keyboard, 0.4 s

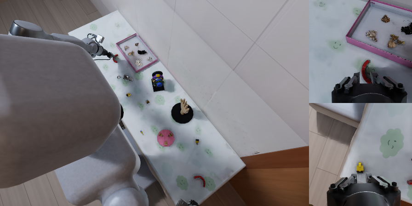R 178 1061 -174, 1 100 0, 55 0 84, 19. L -321 1066 827, 26 86 44, 86 0 -51, 25. Camera 1105, 0 93 38, 100 0 0

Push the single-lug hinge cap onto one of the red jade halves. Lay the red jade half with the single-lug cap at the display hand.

R> a3 f16 l1 z17 L> d3 f13 w8
